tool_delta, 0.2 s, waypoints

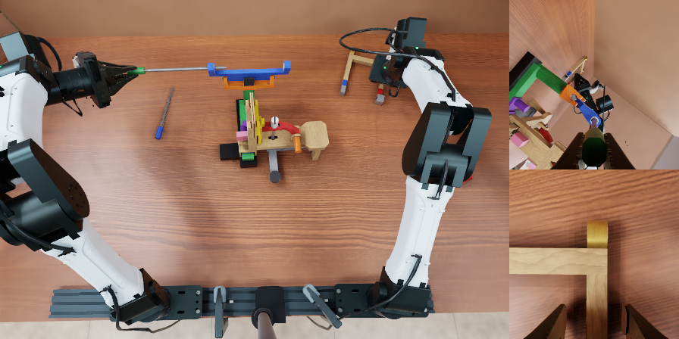R 369 773 538, 13 87 47, 96 0 -28, 38. L -267 579 412, 80 35 50, -1 -81 59, 14. Camera 787, 0 95 31, 100 0 0

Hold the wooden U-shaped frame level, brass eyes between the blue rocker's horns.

R504501500500502500501 L500500500500500500486
